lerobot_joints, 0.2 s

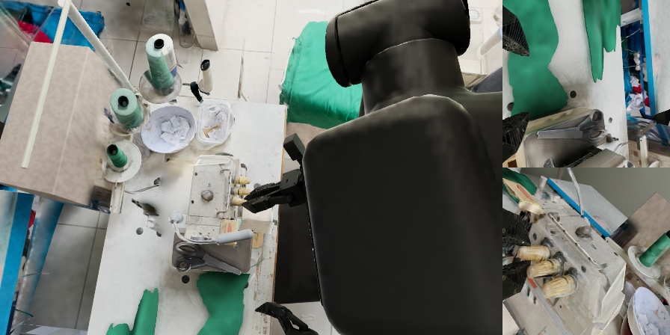R joints 26 -39 69 -110 -54 -54 -34, 194 -93 192, 85 16 -50, -28 -66 -69, 19. L joints 68 49 -4 -144 31 16 28, 195 202 212, 68 -19 -71, -26 -97 0, 70. Camera 188 -2 1012, -1 -22 -98, -100 6 0
{"right_j1.pos": 25.7, "right_j2.pos": -39.4, "right_j3.pos": 69.0, "right_j4.pos": -110.0, "right_j5.pos": -53.6, "right_j6.pos": -54.1, "right_j7.pos": -34.0, "right_grip.pos": 20, "left_j1.pos": 67.9, "left_j2.pos": 49.2, "left_j3.pos": -3.6, "left_j4.pos": -144.3, "left_j5.pos": 31.4, "left_j6.pos": 16.1, "left_j7.pos": 28.3, "left_grip.pos": 74}

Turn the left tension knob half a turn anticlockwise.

{"right_j1.pos": 25.8, "right_j2.pos": -39.4, "right_j3.pos": 69.1, "right_j4.pos": -110.2, "right_j5.pos": -53.4, "right_j6.pos": -54.2, "right_j7.pos": -33.9, "right_grip.pos": 33, "left_j1.pos": 67.9, "left_j2.pos": 49.2, "left_j3.pos": -3.6, "left_j4.pos": -144.3, "left_j5.pos": 31.4, "left_j6.pos": 16.1, "left_j7.pos": 28.3, "left_grip.pos": 74}
